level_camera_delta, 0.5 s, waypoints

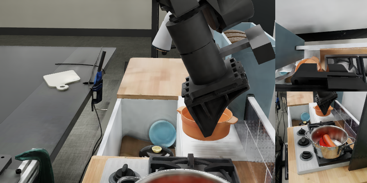R 114 270 558, 45 89 4, -13 11 -99, 4. Camera 334, 0 34 94, 100 0 0

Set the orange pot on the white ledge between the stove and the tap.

R499540504497501504496
